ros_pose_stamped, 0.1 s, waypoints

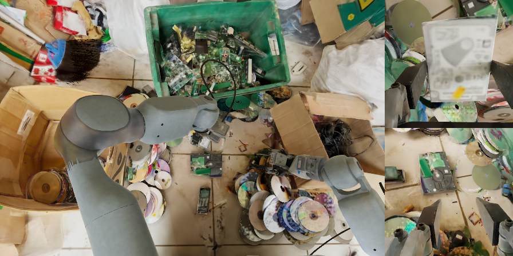R 385 -136 253, 34 54 -77, 94 -26 24, 41. L 499 68 202, 13 -10 -99, -86 48 -16, 67. Camera 148 196 1158, 37 -9 -92, -4 -100 9
right_pose: {position: {x: 0.3851, y: -0.1356, z: 0.2526}, orientation: {x: -0.722, y: -0.601, z: -0.325, w: 0.104}}
right_gripper: {position: 0.0413}
left_pose: {position: {x: 0.4988, y: 0.0680, z: 0.2017}, orientation: {x: -0.505, y: 0.859, z: -0.074, w: 0.030}}
left_gripper: {position: 0.0674}

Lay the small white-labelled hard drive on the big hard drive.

right_pose: {position: {x: 0.3844, y: -0.1352, z: 0.2518}, orientation: {x: -0.722, y: -0.602, z: -0.325, w: 0.104}}
right_gripper: {position: 0.0417}
left_pose: {position: {x: 0.4784, y: 0.0588, z: 0.1817}, orientation: {x: -0.524, y: 0.849, z: -0.061, w: 0.022}}
left_gripper: {position: 0.0266}
